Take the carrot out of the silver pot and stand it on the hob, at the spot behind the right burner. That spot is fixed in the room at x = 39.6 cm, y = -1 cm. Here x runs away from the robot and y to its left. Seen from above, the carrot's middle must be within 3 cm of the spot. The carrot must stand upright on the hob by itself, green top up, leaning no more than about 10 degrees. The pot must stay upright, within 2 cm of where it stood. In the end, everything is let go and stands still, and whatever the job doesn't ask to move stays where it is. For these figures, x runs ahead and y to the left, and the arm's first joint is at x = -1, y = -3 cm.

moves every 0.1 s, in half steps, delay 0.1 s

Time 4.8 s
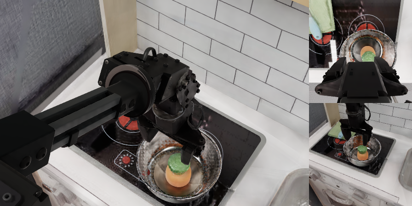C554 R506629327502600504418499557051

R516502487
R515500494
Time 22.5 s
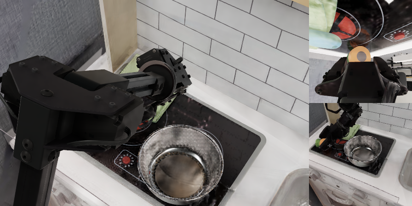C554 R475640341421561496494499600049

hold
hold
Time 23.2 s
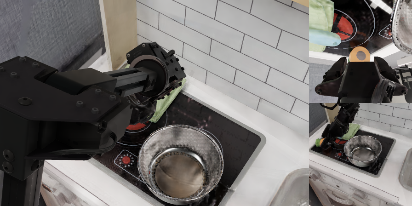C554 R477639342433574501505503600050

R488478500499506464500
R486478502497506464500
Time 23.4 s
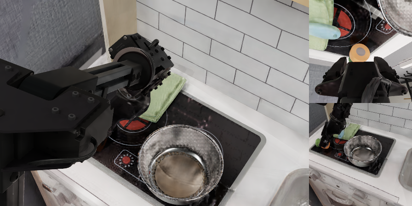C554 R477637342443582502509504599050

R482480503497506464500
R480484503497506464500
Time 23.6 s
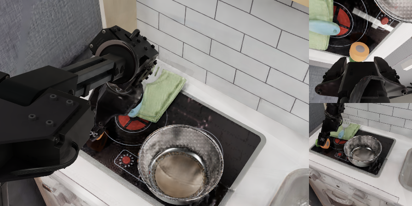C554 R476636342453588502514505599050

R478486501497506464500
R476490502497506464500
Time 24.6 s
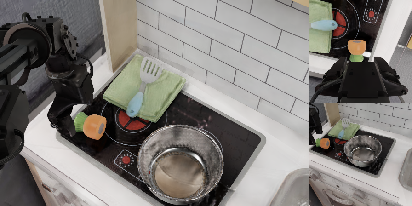C554 R471635343505600498534500594050

R494502499
hold
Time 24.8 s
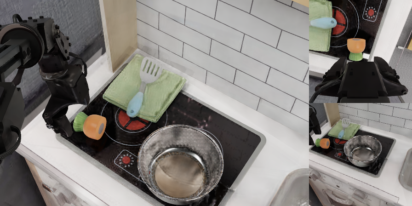C554 R471635343507600498534500594050

hold
hold
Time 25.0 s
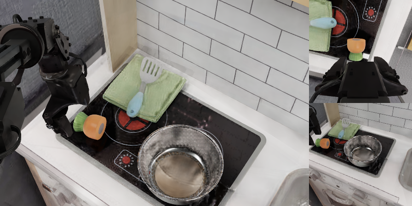C554 R471636343507600498533500594050

hold
hold
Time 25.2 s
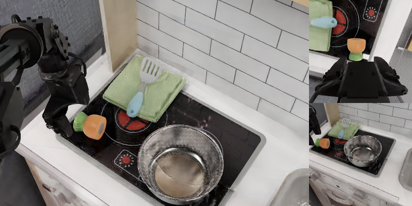C554 R470636343507600498533500595050

hold
hold
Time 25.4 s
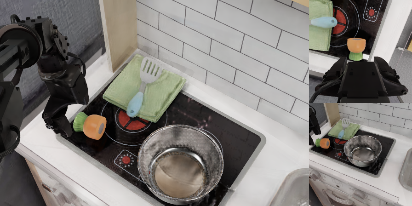C554 R470636343508600498532499595050

R504512501
R506526501
R506528501
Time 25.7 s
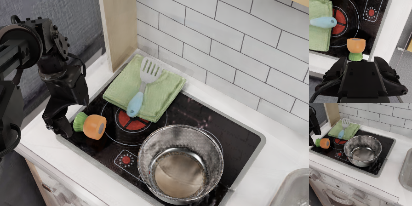C554 R470637343508600498532500595050

R506524501
R504518499
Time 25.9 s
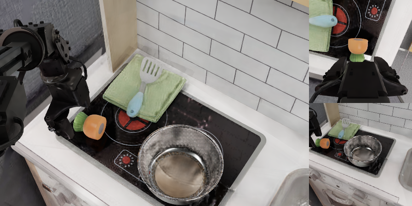C554 R470639344508600498532499595050

R504516497
R504514499
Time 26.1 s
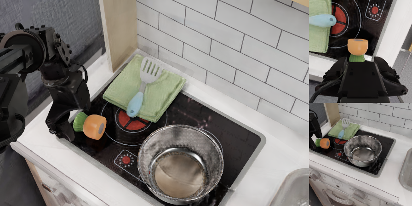C554 R470640344508600498532499595050

R504510499
R504506499502502500460
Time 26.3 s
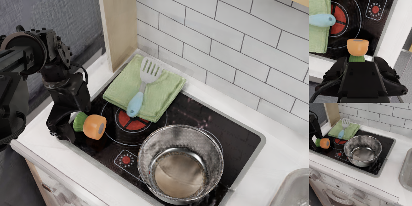C554 R470641344508600498531500595050

R502504500502502500460
R502502500502500500463
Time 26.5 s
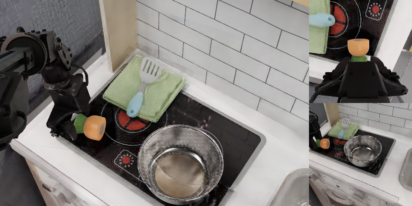C554 R471642344508600498532499595032

R504502499500500500474
R504502499500500500475
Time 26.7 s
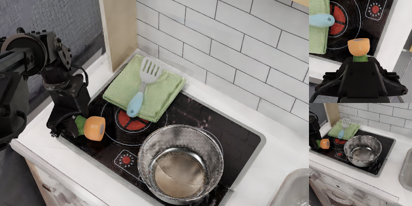C554 R471642344508600498532499595026

R502500502502500500475
R502488500
R502474500
R508458501
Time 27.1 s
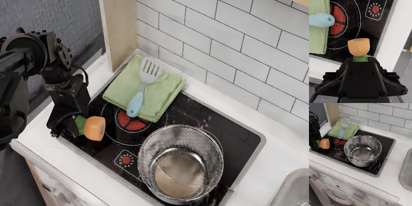C554 R471642343508600498532499595026

R512446500
R527434502
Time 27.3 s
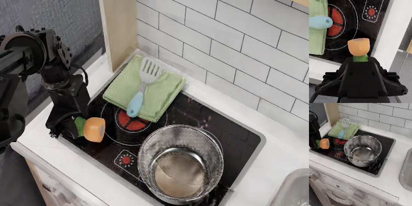C554 R471639342508600495532502595026

R537428504
R529450504
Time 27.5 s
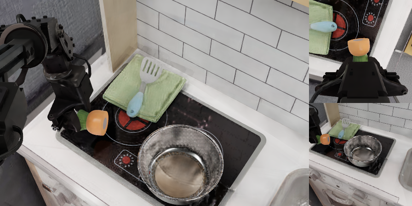C554 R473634342508600495531502595026

R515474504
R504490501
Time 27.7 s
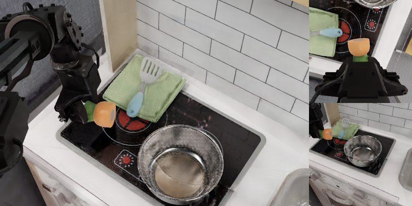C554 R476631342508600496532501595026

R502490502
R502490502
R502490502
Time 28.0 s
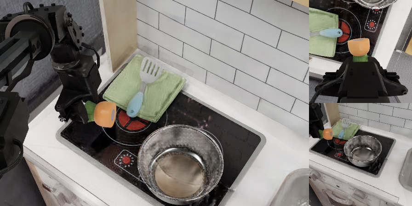C554 R476630342508600496532501595026

R502492500
R500496502
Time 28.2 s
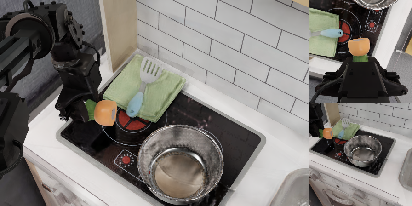C554 R476630343508600497532501595026

hold
hold
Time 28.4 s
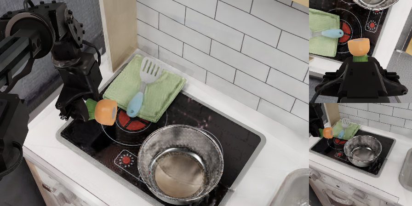C554 R476629343508600497532500595026

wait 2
R506494501508506513490
R515486504516510526490
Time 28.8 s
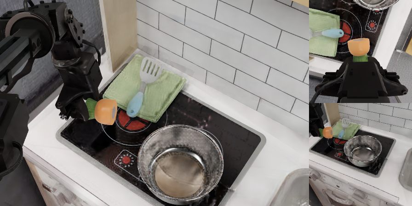C554 R476629343507600497532501595026

R531480507523516529490
R542478510524518527490
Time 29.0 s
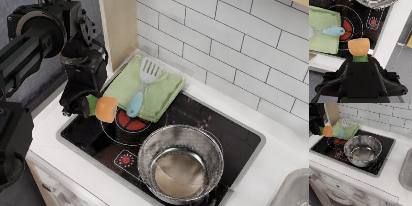C554 R477627344497600503534498594026

R548478509523518529490
R552480508521520529490
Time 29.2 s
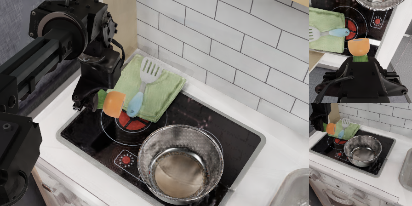C554 R480625345486598511538495592026

R558482511521520529490
R560484511521518529490
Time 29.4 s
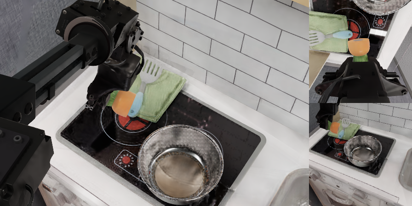C554 R484623346476595519544493590026

R564488510521520529490
R564494508519520530490
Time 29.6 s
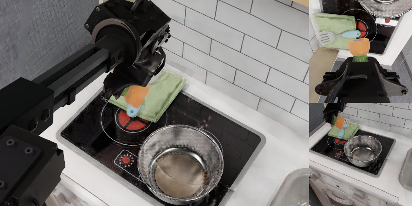C554 R489620348468590529549489587026

R564504508517518530490
R562506511517518532490
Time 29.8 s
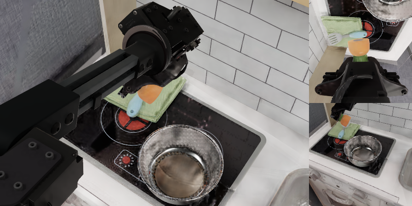C554 R494618349461584538554488583026

R560512511517518532490
R560516509517516532490
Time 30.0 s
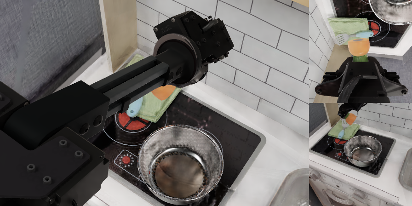C554 R500618351454577545559488580026

R556524508517516532490
R554528508517516532490
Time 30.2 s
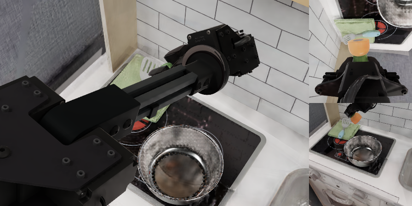C554 R505618352449568553564489576026

R546532507517516532490
R539536506517516534490
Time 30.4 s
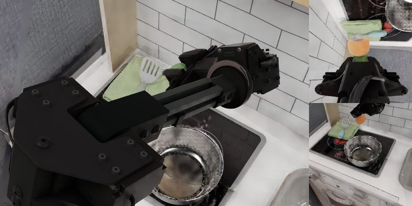C554 R509620353445558560568490572026

R522528501509510521490
R516530500507510519490
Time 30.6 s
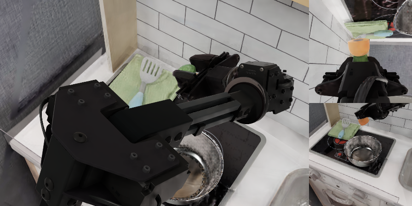C554 R512622354442549565572493569026

R515524504513510522490
R510528500510508523490
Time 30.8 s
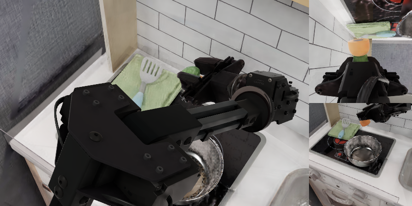C554 R514623355442543569574494567026

R510528498504506516490
R506524499502504510490
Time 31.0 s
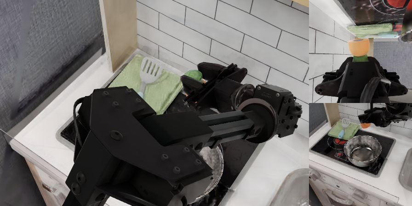C554 R515626355441537572576496565026

R504522501501504508490
R504518501503504508490
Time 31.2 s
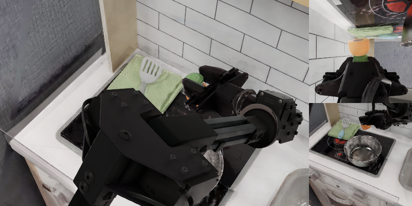C554 R515627355441535572577498564026

R504520499
R502522500
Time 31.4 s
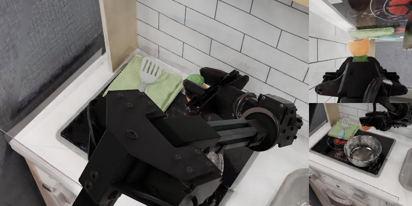C554 R516628355441533573577498564026

R502518500
R502512502
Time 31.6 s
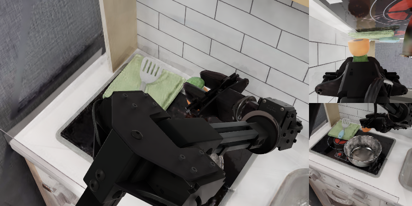C554 R516630355441533573577498564026

R500508502
R500506502
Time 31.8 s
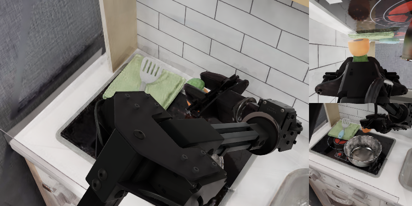C554 R516630355440533573577498564026

R500506500
R500506500
R500504500
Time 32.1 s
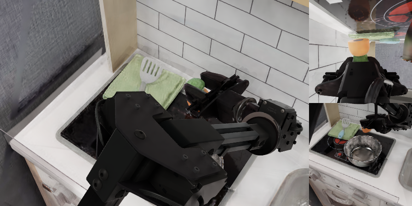C554 R516630355441533573577498563026

hold
hold
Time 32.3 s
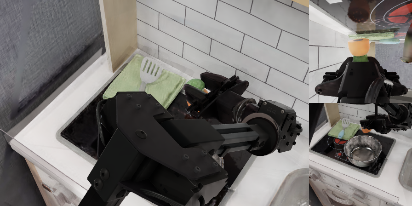C554 R516631355441532574577499563026

hold
R502506500
R502512498
R502514498
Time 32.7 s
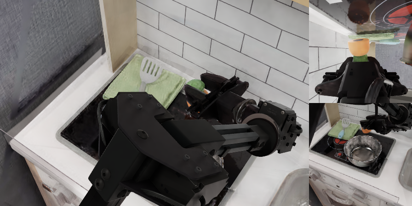C554 R516631355440532574578499563026

R502512500
R502514500
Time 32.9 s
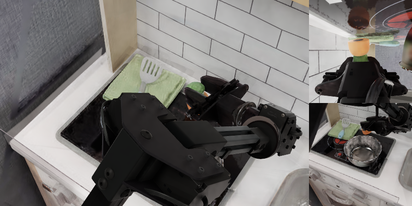C554 R516633355440532573578499563026

R504512499
R502514500
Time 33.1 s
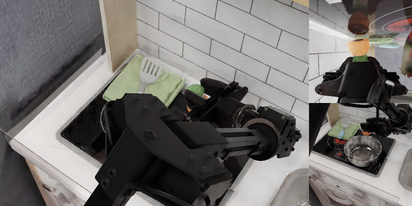C554 R516634354440532573577499563026

R500512502
R500514500
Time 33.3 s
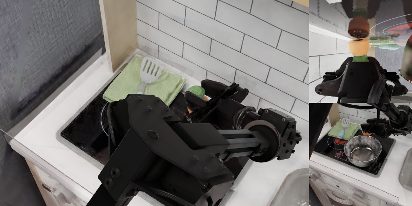C554 R517634354440532574578499563026

R500518500
R500516500
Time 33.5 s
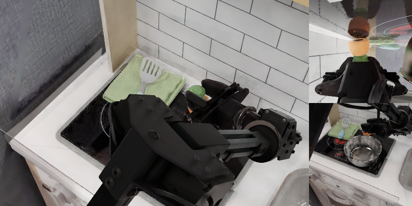C554 R517634355440531574578498563026

R500500500500500500490
R500500500
